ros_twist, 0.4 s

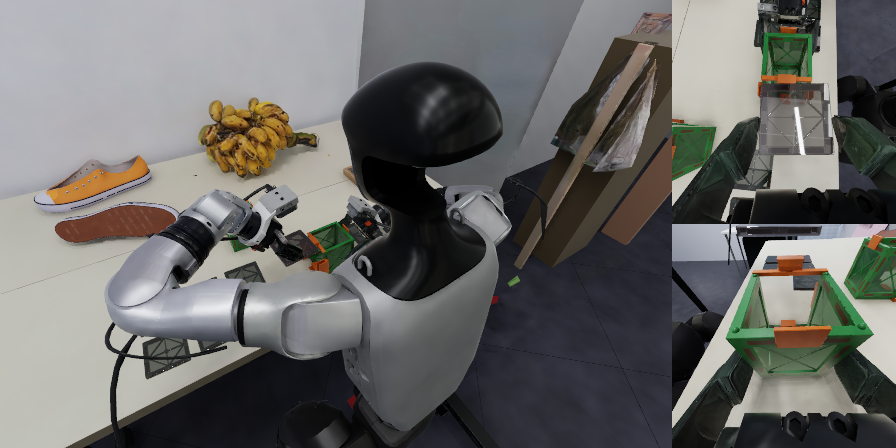R 259 -76 37, 5 91 -42, 100 -6 -1, 73. L 253 47 117, -1 -64 -77, -100 -1 2, 74. Camera -175 232 572, 62 -43 -66, -57 -83 0

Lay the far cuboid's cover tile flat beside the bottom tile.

right_twist: {linear: {x: 0.000, y: 0.000, z: 0.000}, angular: {x: 0.00, y: 0.00, z: 0.00}}
right_gripper: {position: 0.060}
left_twist: {linear: {x: -0.033, y: 0.181, z: -0.143}, angular: {x: -0.02, y: 0.01, z: -0.08}}
left_gripper: {position: 0.062}
